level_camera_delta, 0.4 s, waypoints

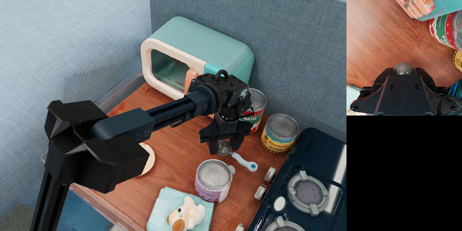R 97 549 354, 1 100 -1, 98 -1 19, 34. Camera 600, 0 79 61, 100 0 0

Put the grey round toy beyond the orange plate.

R393504564499487501466
